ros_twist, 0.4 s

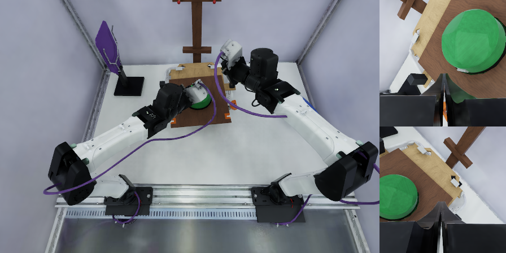R 405 -86 319, 78 58 -24, 62 -68 39, 0. L 358 65 230, 83 -41 -37, -55 -56 -61, 0. Camera -117 18 842, 47 4 -88, 0 -100 -4

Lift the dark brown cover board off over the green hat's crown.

right_twist: {linear: {x: 0.006, y: 0.001, z: 0.016}, angular: {x: -0.06, y: -0.10, z: 0.01}}
right_gripper: {position: 0.000}
left_twist: {linear: {x: -0.189, y: -0.187, z: -0.066}, angular: {x: 0.84, y: -0.70, z: 0.23}}
left_gripper: {position: 0.000}
